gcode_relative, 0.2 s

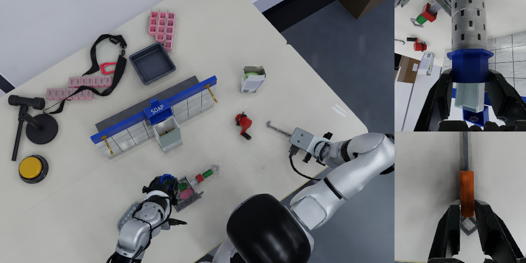R 128 -335 16, 40 -16 -90, 41 -85 33, 16. L 263 74 153, 45 -53 -72, 67 73 -11, 37. Camera 80 115 1139, 23 -17 -96, -59 -81 0

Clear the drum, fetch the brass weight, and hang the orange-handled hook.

T1 G91 G1 X1.5 Y-1.5 Z1.4 A-0.2 B0.0 C-0.1 S0.0
T2 G91 G1 X0.0 Y0.0 Z0.0 A0.0 B0.0 C0.0 S0.0
